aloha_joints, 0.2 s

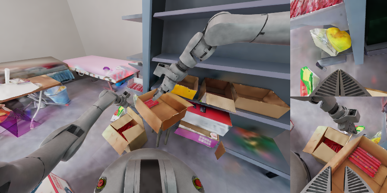R joints 68 -54 -104 -119 86 -59 17, 500 -39 653, 25 42 -87, 94 -32 12, 29. L joints 17 25 28 -83 -2 56 -27, 729 178 389, 63 -22 -75, -56 -80 -23, 0. Base. Camera 38 24 987, 81 0 -58, 0 -100 0
[0.304, 0.441, 0.492, -1.440, -0.027, 0.974, -0.478, 0.00, 1.185, -0.948, -1.816, -2.074, 1.501, -1.037, 0.304, 0.24, 0.000, 0.000, 0.000]

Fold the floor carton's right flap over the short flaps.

[0.286, 0.406, 0.505, -1.368, -0.022, 0.930, -0.462, 0.00, 1.185, -0.948, -1.816, -2.074, 1.501, -1.037, 0.304, 0.25, 0.000, 0.000, 0.000]
